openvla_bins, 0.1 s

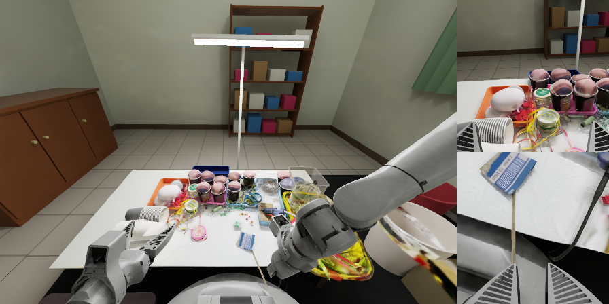R 158 391 518, -6 75 65, 95 -16 27, 31. L -234 230 488, 2 -16 99, 100 5 -1, 119. Base. Camera 673, 1 -86 -50

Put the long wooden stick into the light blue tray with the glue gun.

126 132 128 129 129 129 66 128 128 128 128 128 128 253 128 128 128
